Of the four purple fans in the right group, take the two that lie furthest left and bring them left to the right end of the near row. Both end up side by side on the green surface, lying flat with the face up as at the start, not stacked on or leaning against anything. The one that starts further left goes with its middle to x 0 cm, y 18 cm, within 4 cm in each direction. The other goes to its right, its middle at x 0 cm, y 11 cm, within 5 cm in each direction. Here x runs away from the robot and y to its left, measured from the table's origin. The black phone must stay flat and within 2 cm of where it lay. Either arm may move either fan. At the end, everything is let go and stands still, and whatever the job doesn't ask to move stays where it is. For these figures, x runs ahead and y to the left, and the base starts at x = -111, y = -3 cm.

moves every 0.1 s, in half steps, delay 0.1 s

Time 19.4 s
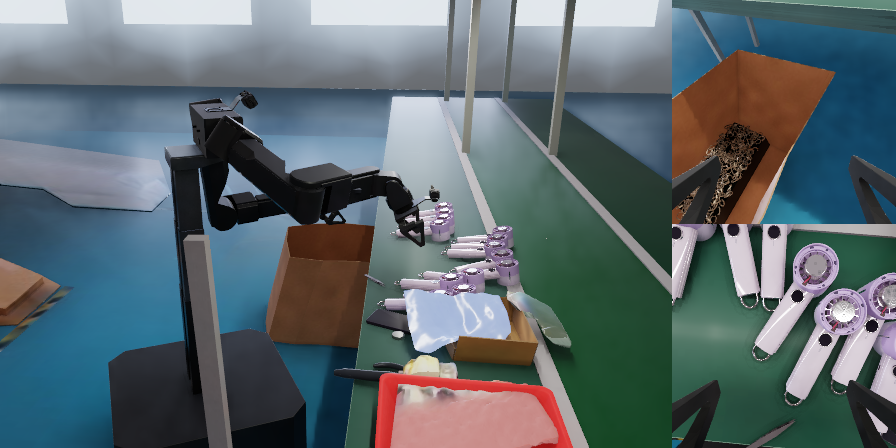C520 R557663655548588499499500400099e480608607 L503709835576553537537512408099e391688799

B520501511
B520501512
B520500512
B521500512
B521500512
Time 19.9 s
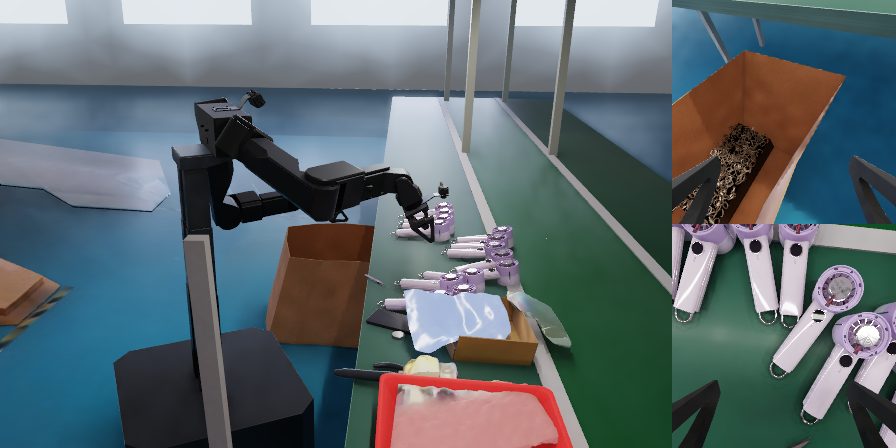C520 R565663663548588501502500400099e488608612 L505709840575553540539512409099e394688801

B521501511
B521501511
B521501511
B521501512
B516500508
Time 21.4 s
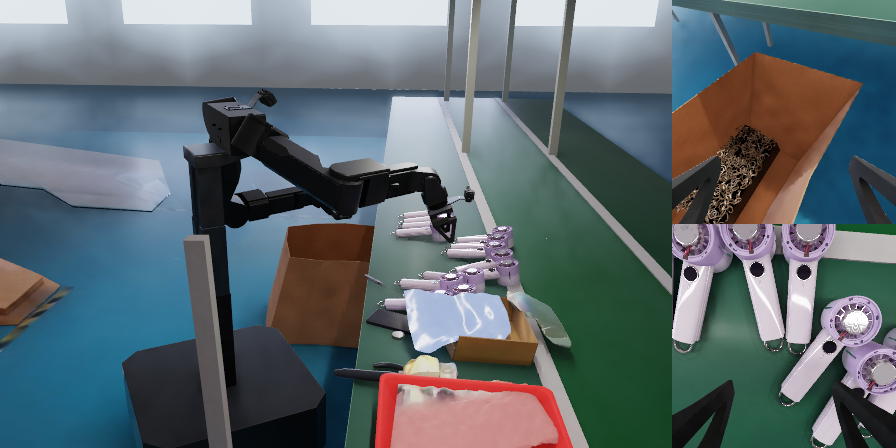C520 R580666663535594498496500400077e503608622 L509709848573553543543512411099e399688805

R550536411499530526500
R546536418497528521500
R539538425496524518500
R525538445497518512500
R518536460497514507500
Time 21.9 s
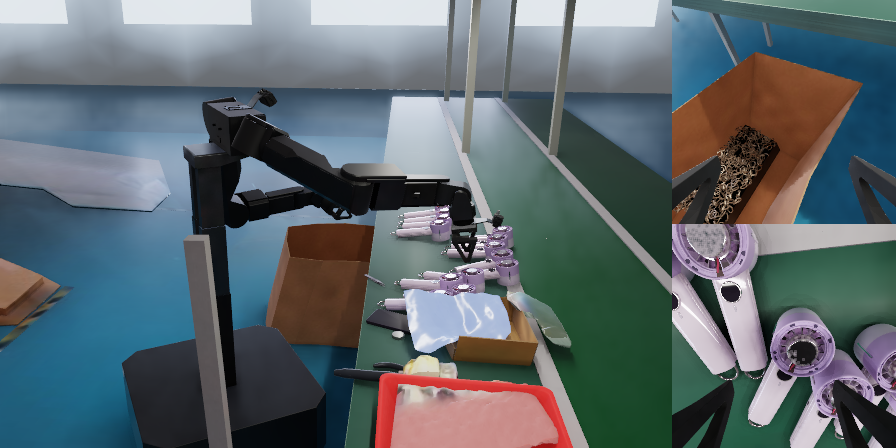C520 R589674647515599494478498402077e510610629 L509709848573553543543512411099e399688805

R508522477496506505500
R503512488
R501502494
R501502494
R501502494
R501500494
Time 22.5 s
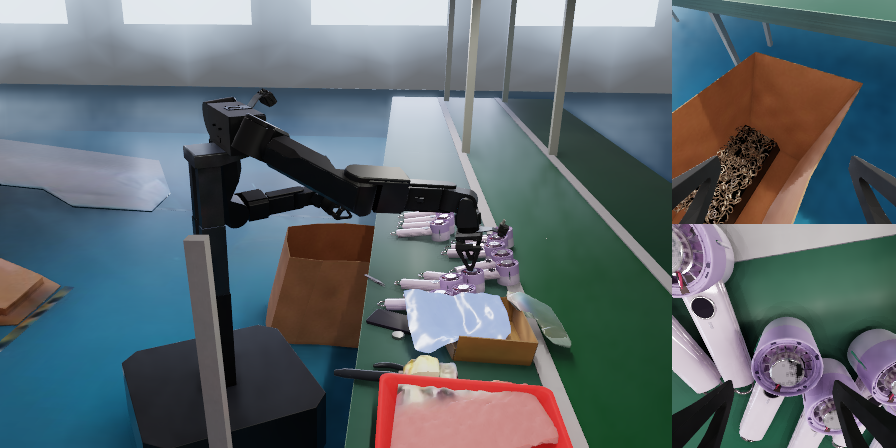C520 R591678644513599493474496403077e512611631 L509709848573553543543512411099e399688805

hold
hold
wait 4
R505516498
R509532495503502499500
R504542495
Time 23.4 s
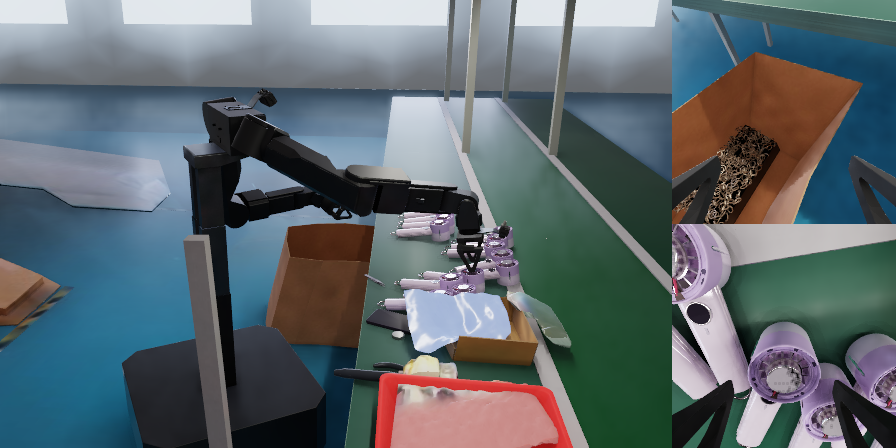C520 R592679643514599492475495403077e512612632 L509709848573553543543512411099e399688805

R497546492
R497536492
R497528497
R497516501
R497508503
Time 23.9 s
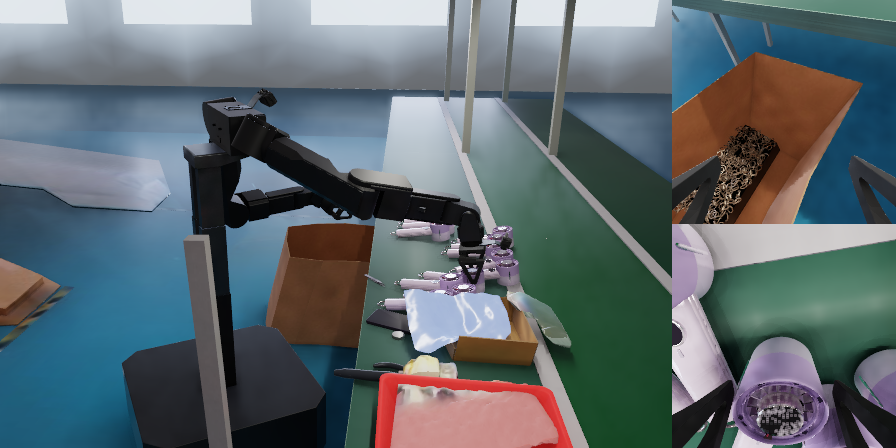C520 R593687642514599491474495404077e514615635 L509709848573553543543512411099e399688805

R497504503
R497504503
R497502503
R496502505
R497502503
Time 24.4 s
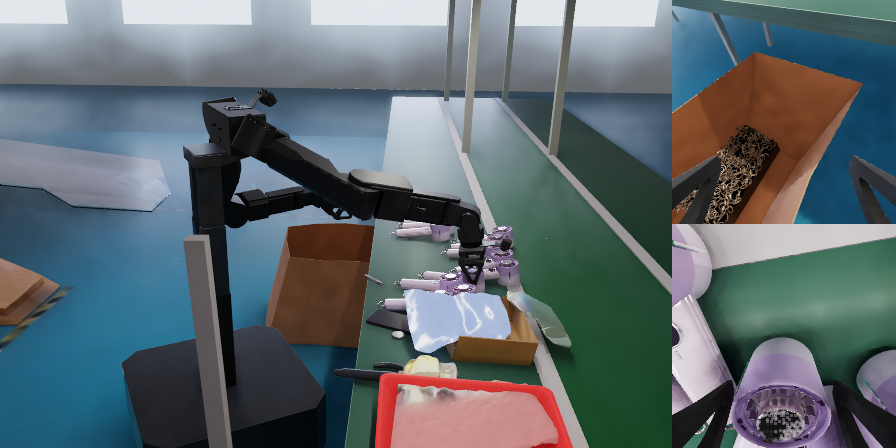C520 R593688642513599492474495404077e514616636 L509709848573553543543512411099e399688805

hold
hold
hold
hold
R499498502500500500460
R500498500500500500460
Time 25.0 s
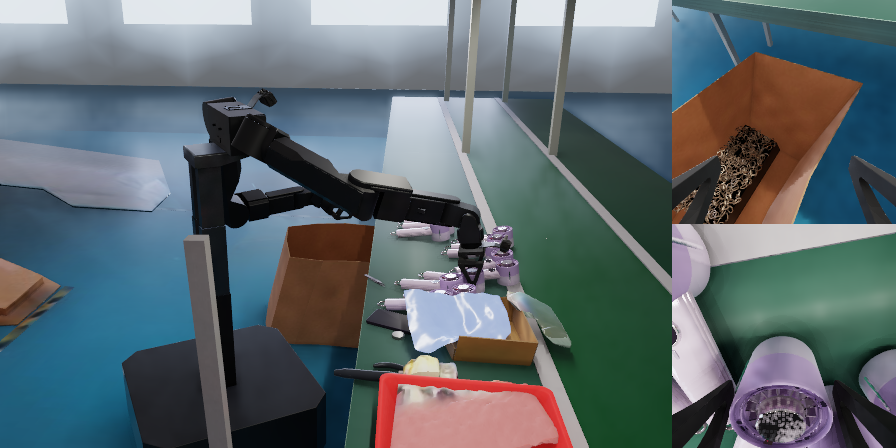C520 R593688642513599492473496404071e514616636 L509709848573553543543512411099e399688805

R500498500500500500460
R500498500500500500460
R500498500500500500460
R498498499498500499460
hold
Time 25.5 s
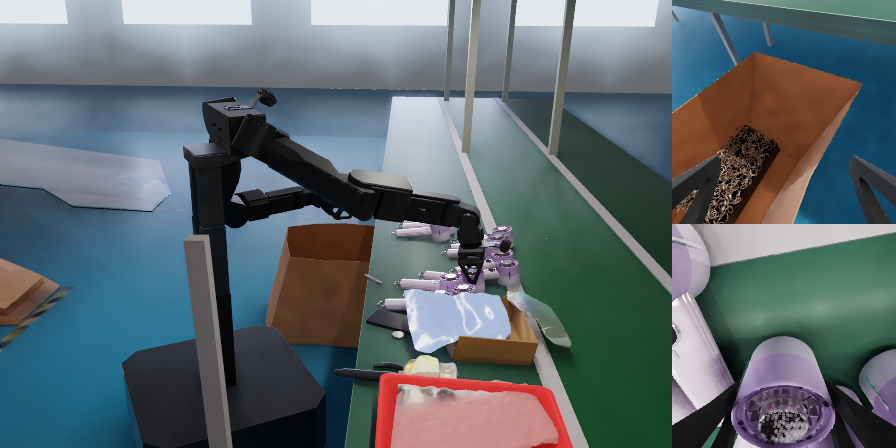C520 R593688642513599492473496404062e514616635 L509709848573553543543512411099e399688805

hold
R497476503
R494454504
R496428505
R501408498
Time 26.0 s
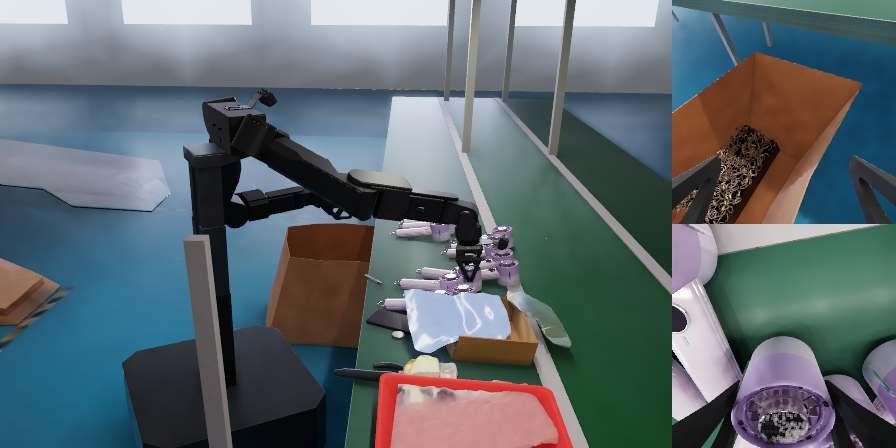C520 R591686644511599493473496404062e513615634 L509709848573553543543512411099e399688805

R506432496
R507468499
R503488499
R503490497
R503490497
R503490497
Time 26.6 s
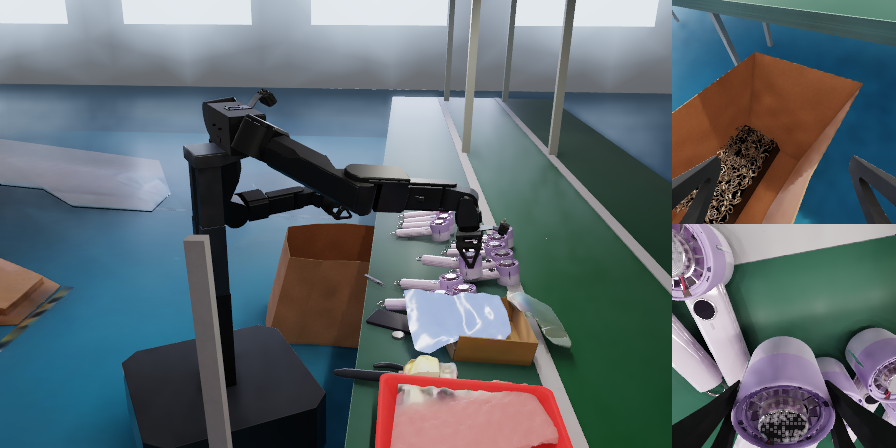C520 R591677644513599493473497404062e512611631 L509709848573553543543512411099e399688805

R503490499
R504488500
R503490499
R501494498
hold
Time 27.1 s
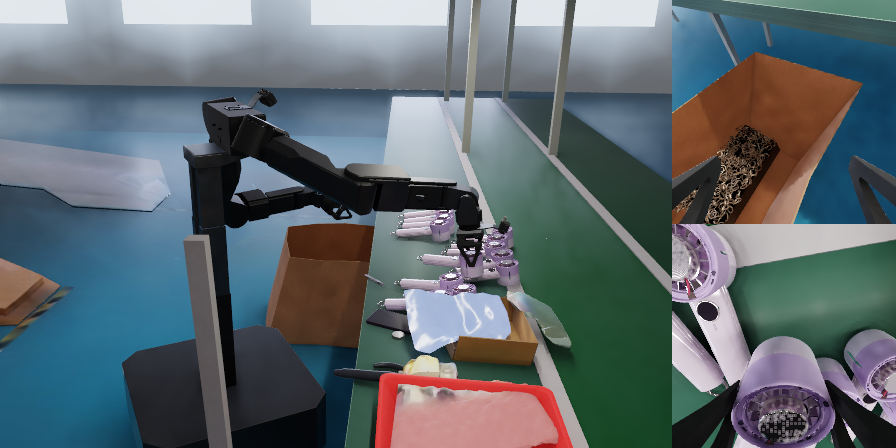C520 R591676644513599492474496404062e512610631 L509709848573553543543512411099e399688805

R499498497
R499498497
R499498497
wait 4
R494482523500496500490
R487466547500492500490
R487468586503484499490
R486480612503480499490
R483496624502478501490
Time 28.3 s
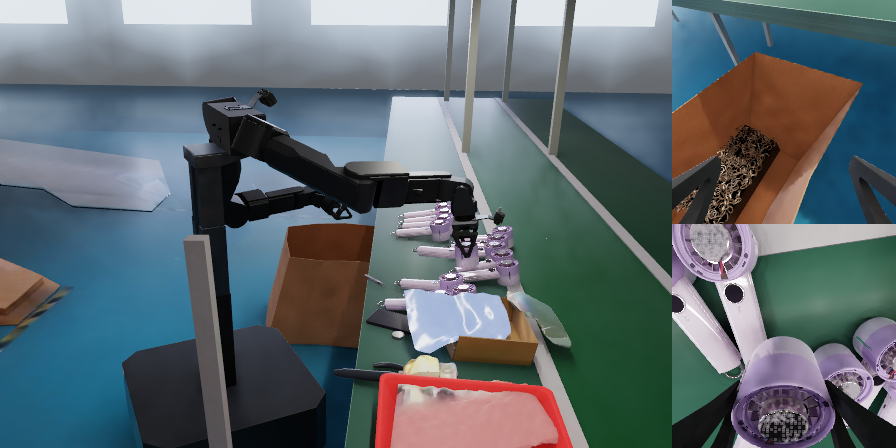C520 R588671652513599492477495403062e512609631 L509709848573553543543512411099e399688805

R484502636502476501490e531492538
R484502636503474499490e535488544
R481498628502476501490
R479500624504478502490
R481500630504478502490
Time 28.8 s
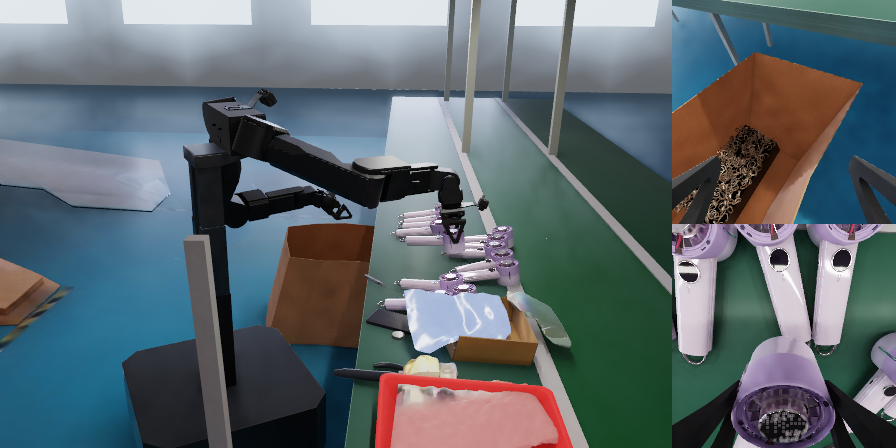C520 R584672679514599493492495400062e518609639 L509709848573553543543512411099e399688805

R481498628502478501490
R482498626502478501490e537486568
R481502623502478501490e536484571
R480502621500478500490
R480522612502482501490
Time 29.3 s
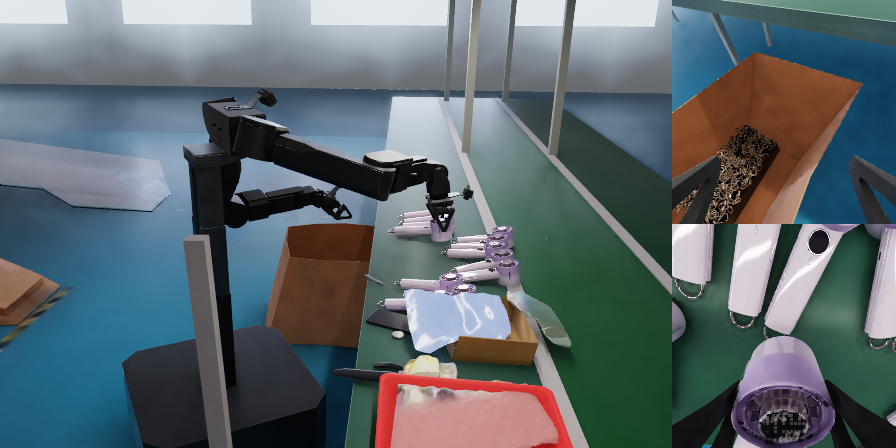C520 R580673706514599496509495401062e525609653 L509709848573553543543512411099e399688805

R482540602502482501490
R489552563500490500490
R491564529e508522536
R498554504e503514521
R500542496
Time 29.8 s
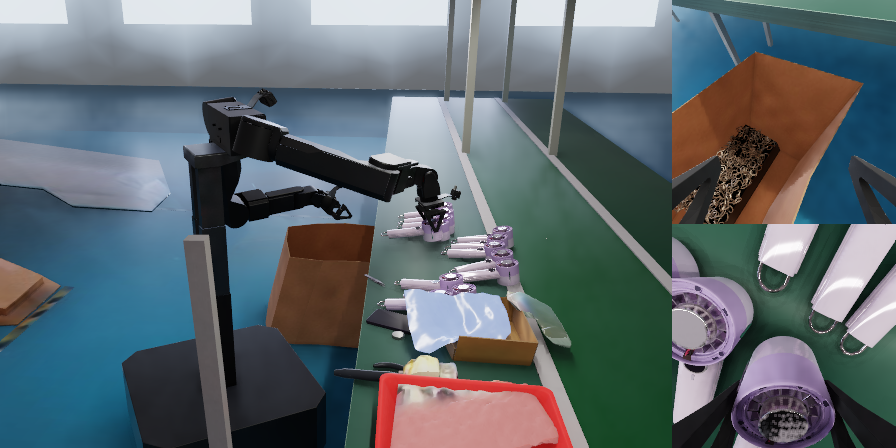C520 R576683724516599498520495402062e529614666 L508709849573553543543512411099e399688805

R503528503
R496526509
R498516510
R498506508
R501502507
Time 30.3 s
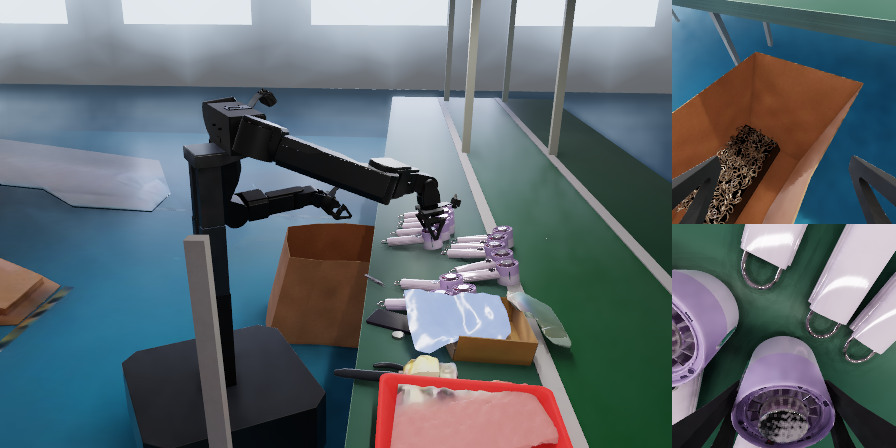C520 R577688723516599497519494402062e529616667 L508709849573553543543512411099e399688805

R500502509
R500502509
R501502507
R499502506
R498502504
hold
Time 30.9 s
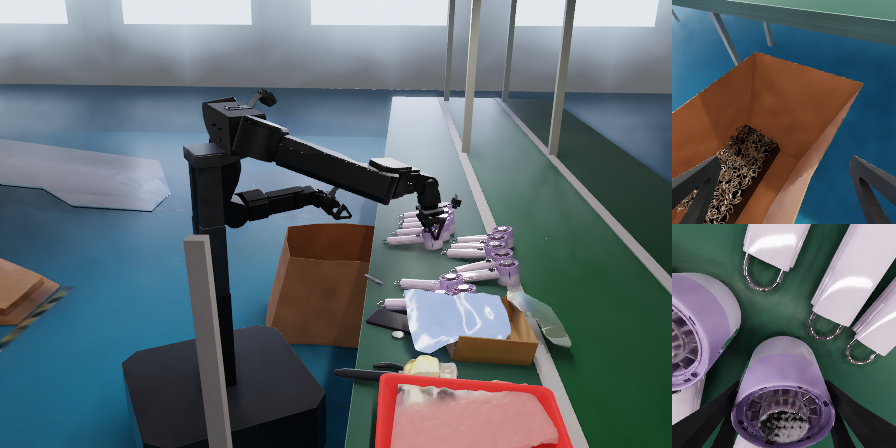C520 R577688723516599497519494402062e529616667 L508709849573553543543512411099e399688805

hold
hold
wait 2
R499498502499498502519
R500498500500498500519
R500498500500500500517
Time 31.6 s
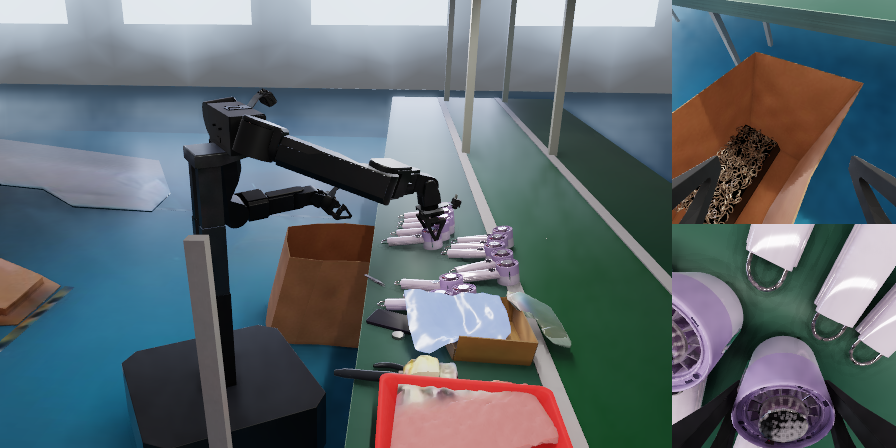C520 R577688724515599498519495402070e529616668 L508709849573553543543512411099e399688805

R499496497
hold
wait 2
R496470500
R491442500
R491418481502502496500
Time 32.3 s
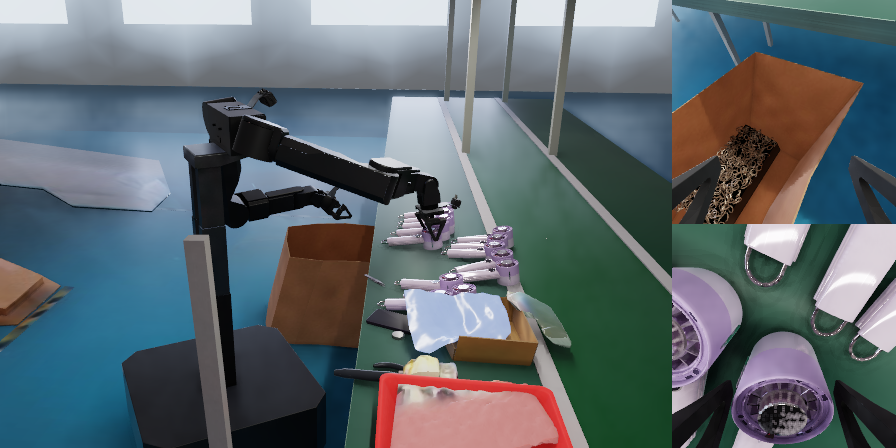C520 R576686724513599498518495402079e529615666 L508709849573553543543512411099e399688805

R489416453502508496500
R483450413501516498500
R483476398502520496500
R481492388503522499500
R476500390502522501500e459482417
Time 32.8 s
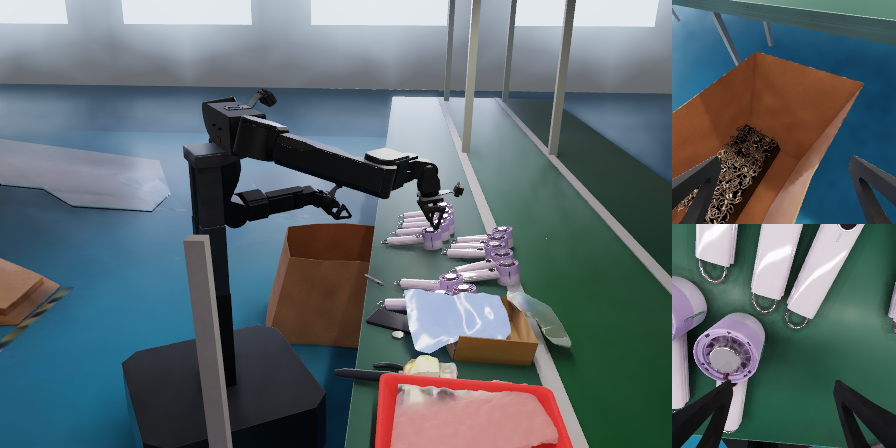C520 R574673707515599497504496400079e525607652 L508709849573553543543512411099e399688805

R478500391502522501500e456482423
R481496388498520499500
R481498388500522500500
R479500389502524501500
R481498388503524499500
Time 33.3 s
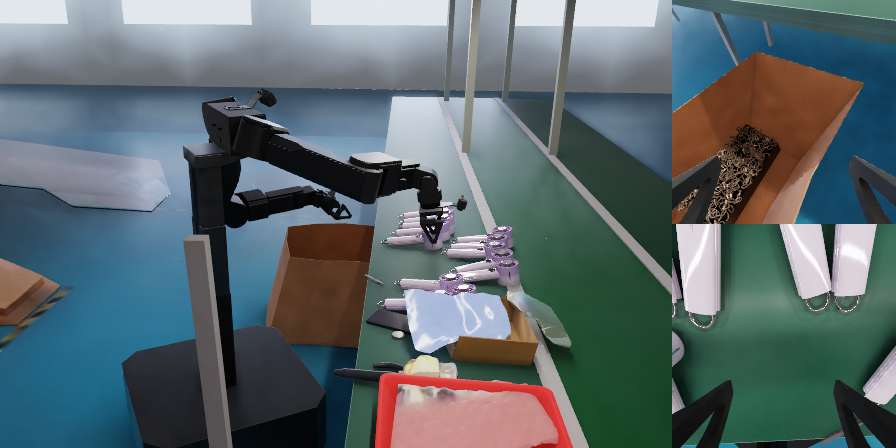C520 R570673679514599496483498402079e514604633 L508709849573553543543512411099e399688805

R482496386501524498500
R482498386500524500500
R483498389500524500500
R488506397500522500500
R492512404500520500500
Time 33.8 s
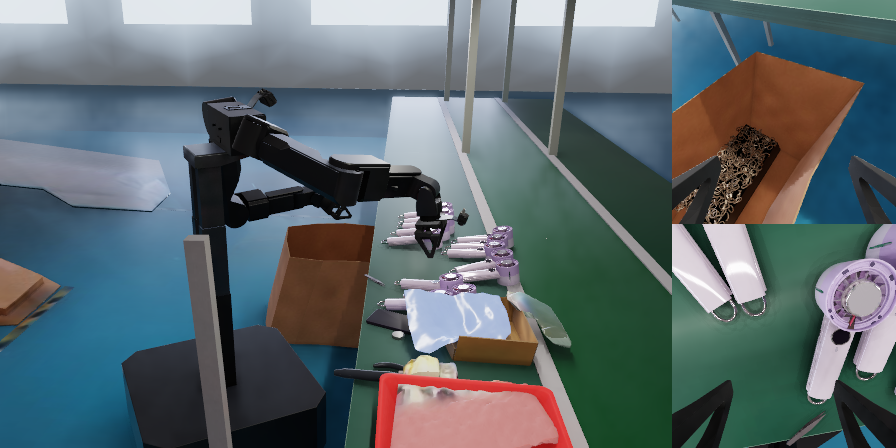C520 R566673653514599495463500407079e502601620 L508709849573553543543512411099e399688805

R497522430500516500500
R500528452497510501500
R500520476
R499508488
R500502496
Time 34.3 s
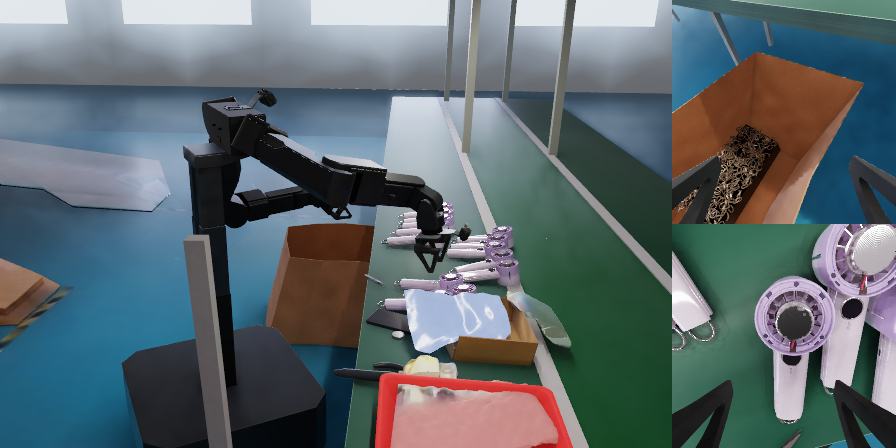C520 R566678641513599494455500411079e498601617 L508709849573553543543512411099e399688805

hold
hold
hold
hold
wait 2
R498508499500502500473
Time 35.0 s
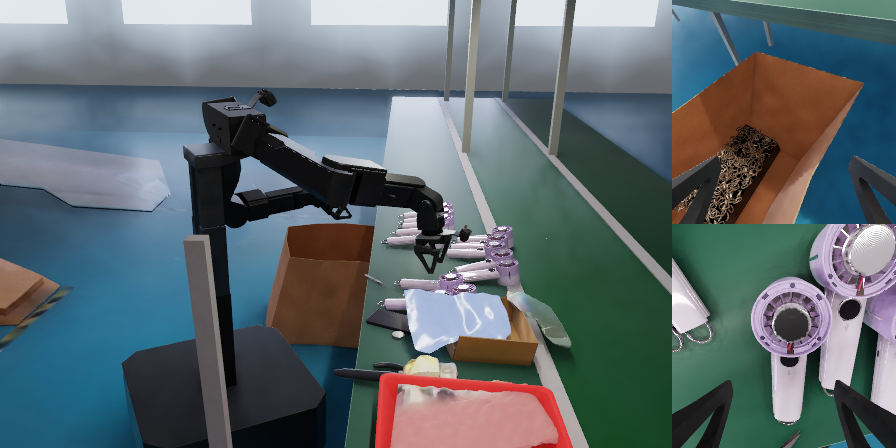C520 R566678641513599493455500411079e498601617 L508709849573553543543512411099e399688805

R496516498501502498473
R497528497500502500486
R502532496
R505536498
R507538499
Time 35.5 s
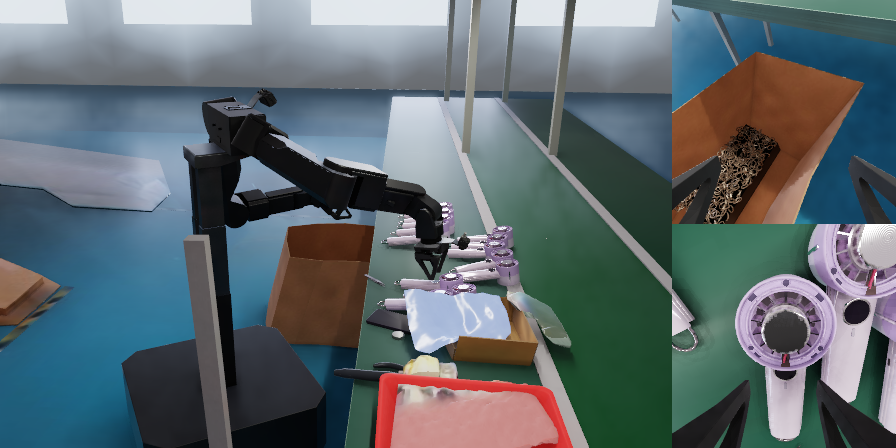C520 R565685640513599493454500411052e499603618 L508709849573553543543512411099e399688805

R506534496
R506530496
R503520497
R505516498
R504506502
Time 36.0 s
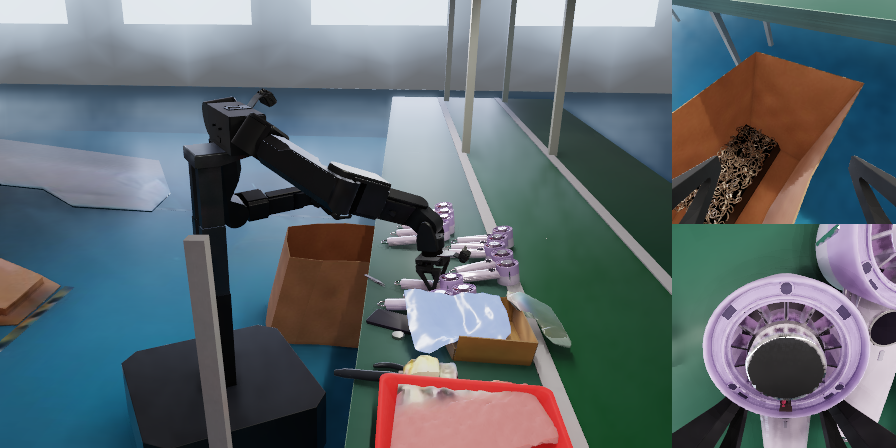C520 R566693639513599493454500411052e501606620 L508709849573553543543512411099e399688805

hold
R503496503
R503496503
R504496502
R502496501
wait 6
R500498500501500498460
R500498500501500498460
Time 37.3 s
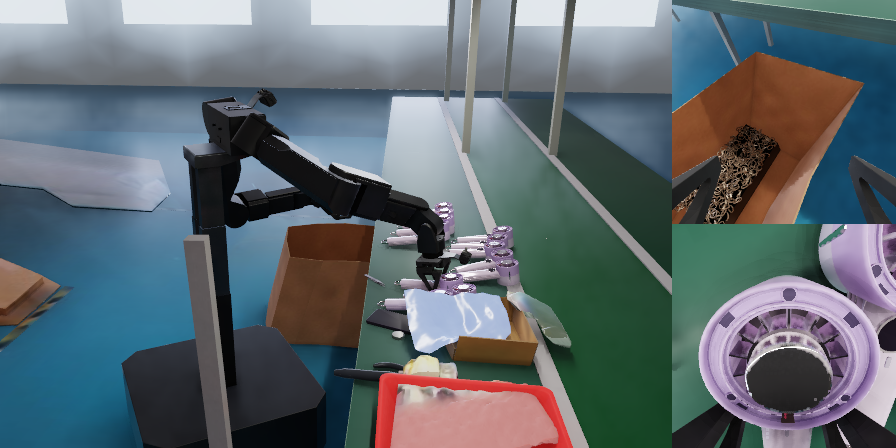C520 R567694639513599493454500411046e501607620 L508709849573553543543512411099e399688805

R498496499500500500461
R498496499500500500461
R500496500498500499461
hold
hold
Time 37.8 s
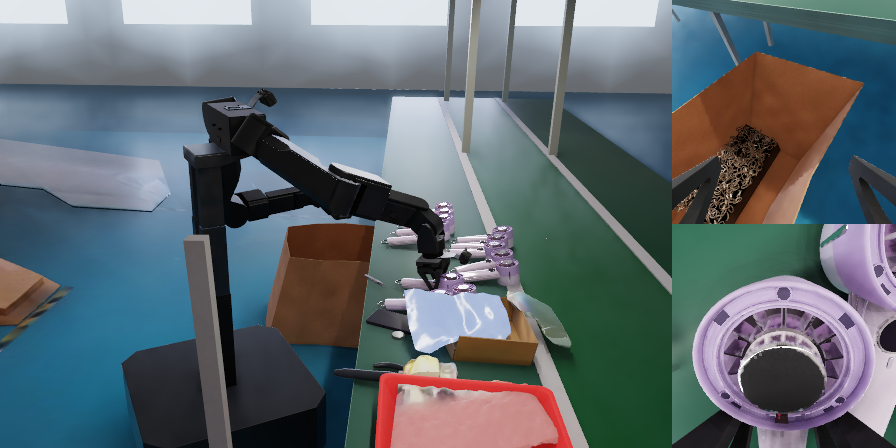C520 R567694639514599493453501412040e501607620 L508709849573553543543512411099e399688805

R497476501
R494454504
R497428507
R498412504
R501442503
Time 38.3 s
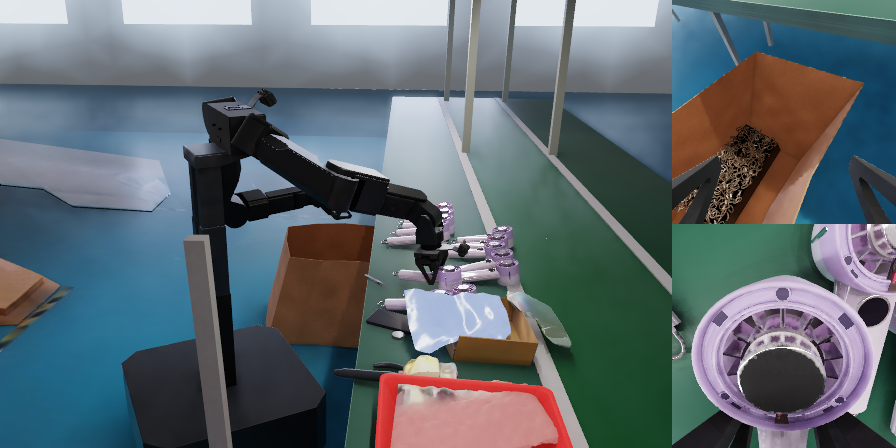C520 R565686640512599493452500412040e499604618 L508709849573553543543512411099e399688805

R503476503
R501494503
R501494503
R501494503
R501494503
R502494501
R502494501
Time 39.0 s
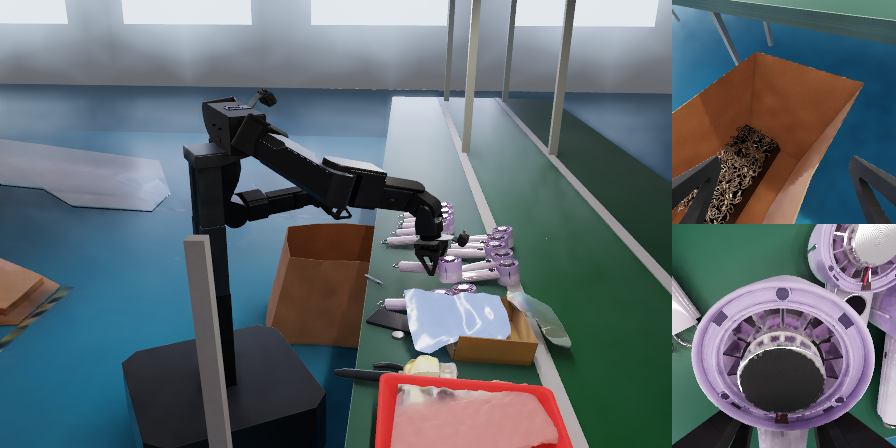C520 R565682640513599494453500412040e498602617 L508709849573553543543512411099e399688805

R502494501
R502496501
hold
hold
R496482527500496500490
R490466555500492500490
